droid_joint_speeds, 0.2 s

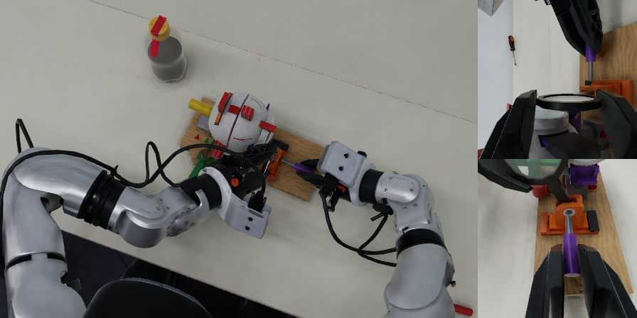R joints -74 -49 113 40 84 -29 56, 325 -83 53, 8 85 -53, 99 -11 -2, 10. L joints -71 46 -86 -37 -16 56 13, 304 -25 96, 68 -57 -46, -53 4 -84, 47. Camera 84 -55 941, 24 8 -97, 31 -95 0

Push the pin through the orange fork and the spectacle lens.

[0.07, 0.08, -0.02, 0.16, 0.01, -0.08, 0.06, 1.00, 0.00, 0.00, 0.00, 0.00, 0.00, 0.00, 0.00, 0.95]
